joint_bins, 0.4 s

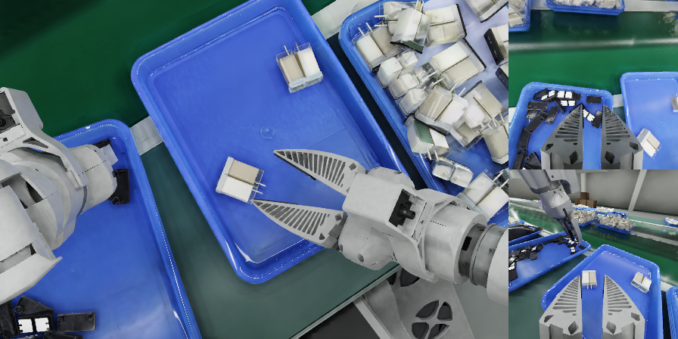R joints -101 3 -16 -137 -39 -60 43, 507 -27 76, 71 42 -57, 54 -84 5, 53. L joints 8 39 82 -72 -129 54 48, 649 152 67, 32 -11 -94, -12 -99 8, 44. Camera 416 63 767, 17 -11 -98, -54 -84 0

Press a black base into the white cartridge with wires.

132 131 131 136 127 131 135 112 123 113 134 150 139 141 117 96
